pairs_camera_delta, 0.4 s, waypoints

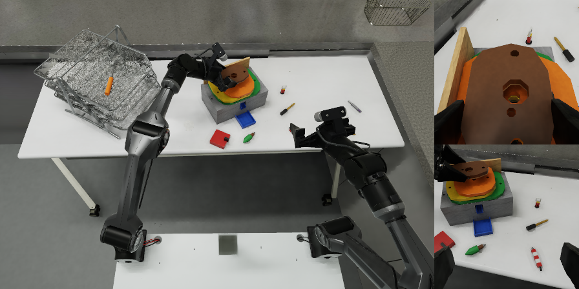R 257 -58 735, -24 -50 83, 96 -23 14, 96. L 41 -249 977, 71 -3 71, 45 78 -42, 76. Camera 895, 1 -49 -87

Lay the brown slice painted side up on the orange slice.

R: position x=+1 y=-1 z=+0 rotation rx=-0.3 ry=+0.2 rz=+0.2 grip=+1 | L: position x=+6 y=+2 z=+15 rotation rx=-0.8 ry=-0.5 rz=+0.7 grip=-10
